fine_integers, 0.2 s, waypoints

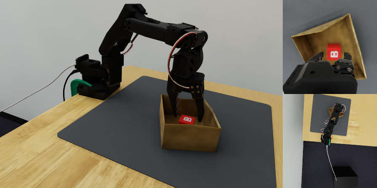R 238 -97 43, -2 1 -100, 100 -3 -2, 41. Camera 279 -498 275, -29 85 -44, 94 35 5
23794,-9742,4290,-22402,-21775,107,4126

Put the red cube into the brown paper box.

23888,-9881,8728,-22983,-22339,-447,4204
